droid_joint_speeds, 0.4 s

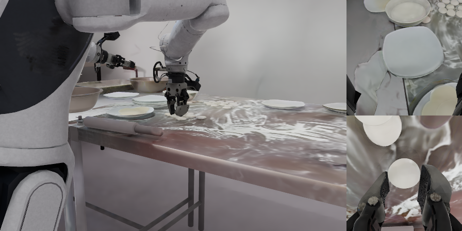R joints 15 -72 -24 -74 38 55 58, 471 -92 34, 1 -1 -100, -9 -100 1, 37. L joints 72 -83 -92 -118 77 -7 -54, 553 239 198, 95 -15 -29, -17 -99 -4, 120. Camera -444 -743 257, 79 58 -20, 59 -81 0

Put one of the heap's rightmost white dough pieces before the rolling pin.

[0.21, -0.06, -0.25, -0.39, 0.74, 0.09, -0.61, 0.72, 0.00, 0.00, 0.00, 0.00, 0.00, 0.00, 0.00, 0.00]
